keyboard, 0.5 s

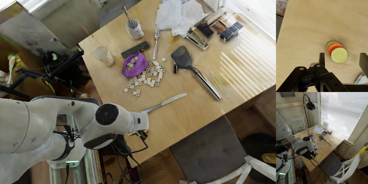R -236 797 106, 0 100 -3, -77 2 64, 57. Camera 868, -27 90 34, 96 29 0

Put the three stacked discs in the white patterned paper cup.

> f19 w1
